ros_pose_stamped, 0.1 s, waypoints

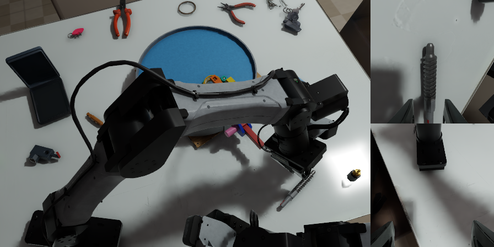R -13 39 130, 6 83 -55, 100 -7 1, 68. L 177 -161 53, -24 -32 -92, -58 -71 40, 27. Camera -88 -1 737, 46 12 -88, 13 -99 -7
right_pose: {position: {x: -0.0126, y: 0.0388, z: 0.1301}, orientation: {x: -0.644, y: -0.603, z: -0.347, w: 0.320}}
right_gripper: {position: 0.0682}
left_pose: {position: {x: 0.1770, y: -0.1608, z: 0.0528}, orientation: {x: 0.923, y: -0.326, z: -0.059, w: 0.195}}
left_gripper: {position: 0.0266}

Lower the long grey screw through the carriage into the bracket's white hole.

right_pose: {position: {x: -0.0125, y: 0.0379, z: 0.1306}, orientation: {x: -0.644, y: -0.600, z: -0.349, w: 0.321}}
right_gripper: {position: 0.0680}
left_pose: {position: {x: 0.1717, y: -0.1670, z: 0.0352}, orientation: {x: 0.923, y: -0.326, z: -0.057, w: 0.197}}
left_gripper: {position: 0.0275}
